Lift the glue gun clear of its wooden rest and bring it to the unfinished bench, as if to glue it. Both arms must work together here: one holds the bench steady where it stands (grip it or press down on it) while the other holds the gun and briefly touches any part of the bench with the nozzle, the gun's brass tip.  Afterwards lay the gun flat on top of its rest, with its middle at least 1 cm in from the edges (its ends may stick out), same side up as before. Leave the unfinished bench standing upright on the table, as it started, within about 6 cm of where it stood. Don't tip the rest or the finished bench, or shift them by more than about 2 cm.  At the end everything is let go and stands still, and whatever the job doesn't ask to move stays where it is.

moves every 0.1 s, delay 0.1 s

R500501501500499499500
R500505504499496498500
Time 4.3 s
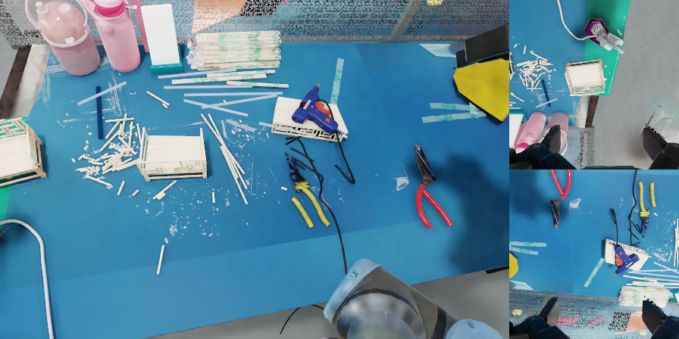C563 R585585340492588547402502480088 L380583301491587549402501481088

R500510509498490495500
R500516515497485492500
R498522519497479489500
R496528523496475487500
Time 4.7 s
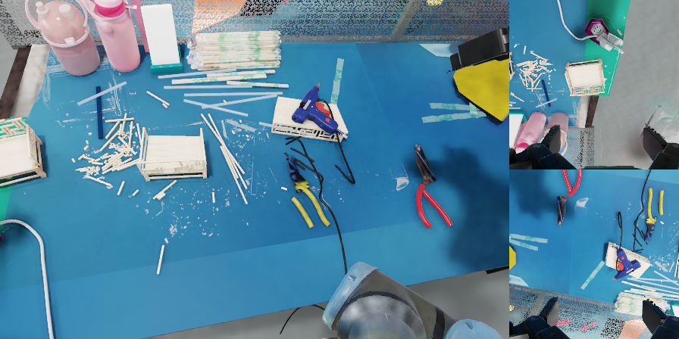C563 R585588344492589544406508467088 L380583301491587549402501481088

R493533526496471485500
R489538530495468483500
R485542531495465482500
R480547532495462481500
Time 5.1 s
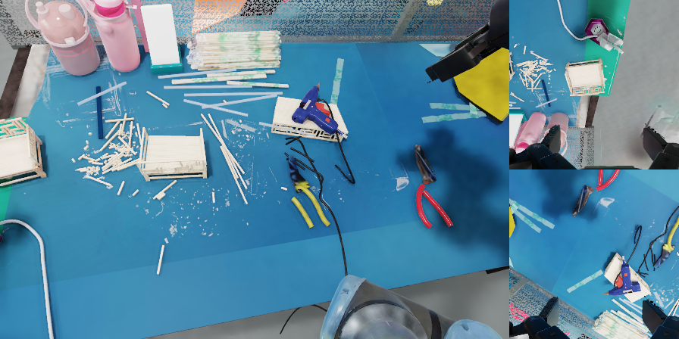C563 R582600353495593537427522435088 L380583301491587549402501481088

R475550531495460481500
R469554530494458481500
R464556527494458481500
R461557523494458481500
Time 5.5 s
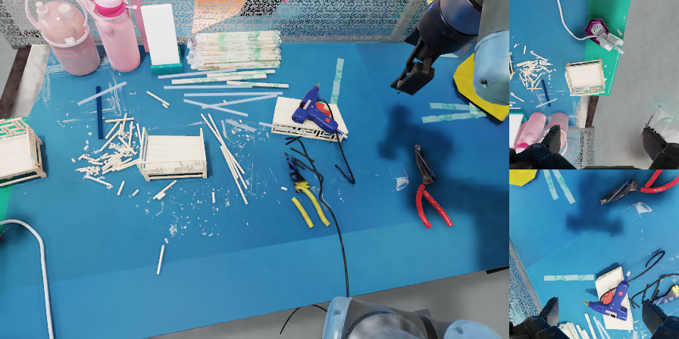C563 R573618365501595530474529408088 L380583301491587549402501481088

R458557519495458481500
R458556515495459481500
R457555510495461482500
R458552505495464483500
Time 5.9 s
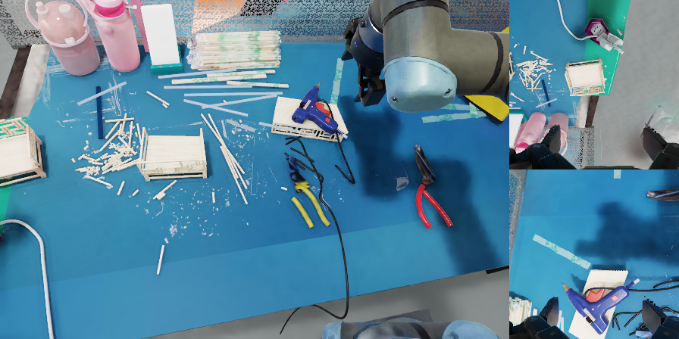C563 R558638371510596526530523407088 L380583301491587549402501481088

R460548502495467484500
R465542499496470486500
R470537497496474488500
R475530496497479490500
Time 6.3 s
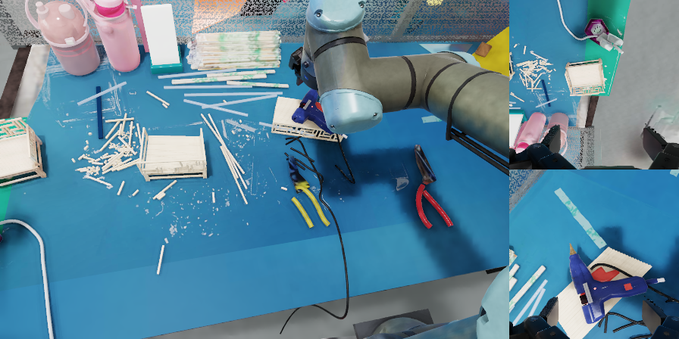C563 R545655372517595527568508427088 L380583301491587549402501481088

R481522496498485493500
R488514497499490496500
R496506498499496498500
R499502500
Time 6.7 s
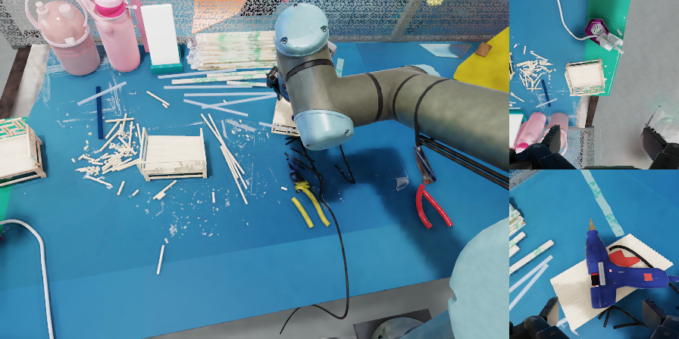C563 R538662371520594528580501440088 L380583301491587549402501481088

hold
hold
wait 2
L504504508
L516517528498501499500
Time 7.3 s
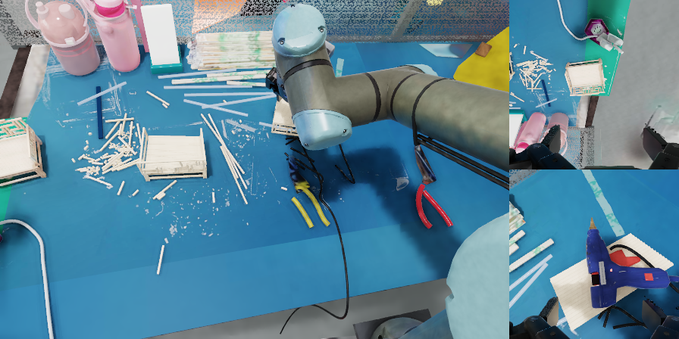C563 R538662371521594527580500440088 L380583301491587549402501481088

L536537555496503499500
L558560575494504498500
L579580583494505498500
L595598579493505499500
